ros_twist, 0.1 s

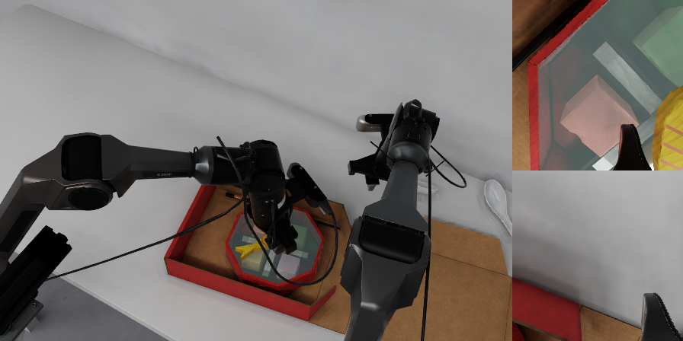R 487 -201 88, 17 13 -98, 51 -86 -3, 32. L 304 -70 65, 9 -6 -99, -57 -82 0, 47. Camera -201 -297 984, 54 28 -79, 46 -89 0

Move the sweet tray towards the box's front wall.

right_twist: {linear: {x: 0.095, y: -0.005, z: -0.013}, angular: {x: -0.27, y: -0.27, z: 0.54}}
right_gripper: {position: 0.032}
left_twist: {linear: {x: 0.006, y: 0.001, z: 0.000}, angular: {x: 0.00, y: 0.00, z: 0.00}}
left_gripper: {position: 0.046}
